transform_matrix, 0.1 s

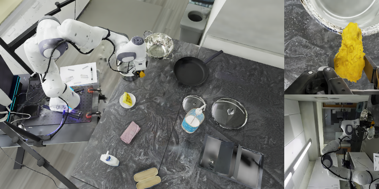R 538 108 135, 1 1 -100, 70 71 2, 47. Camera 519 -640 1291, 1 45 -89, 100 -8 -2
matrix: -0.715 0.699 0.010 0.538 0.699 0.715 0.015 0.108 0.003 0.018 -1.000 0.135; gripper: 0.047

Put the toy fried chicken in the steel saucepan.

matrix: -0.889 0.459 -0.002 0.482 0.459 0.889 -0.001 0.164 0.001 -0.002 -1.000 0.164; gripper: 0.007
